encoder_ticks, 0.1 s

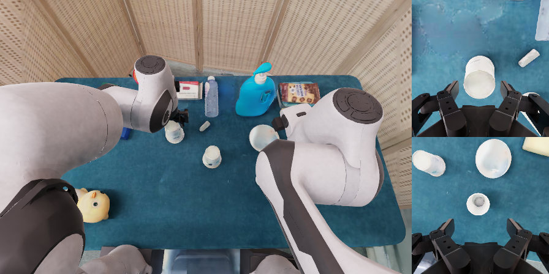R joints -5 -36 11 -161 8 126 -65, 330 -220 241, 1 0 -100, 33 -94 0, 85. L joints -26 10 13 -138 -4 147 -60, 485 139 110, -1 0 -100, 8 -100 0, 68. Camera 153 -11 849, 37 2 -93, 6 -100 0
1988,1635,2175,212,2136,3476,1306,85,1750,2164,2193,483,2000,3721,1368,68

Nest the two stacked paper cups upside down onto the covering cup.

1988,1635,2175,212,2136,3476,1306,85,1755,2197,2188,494,1988,3748,1381,56
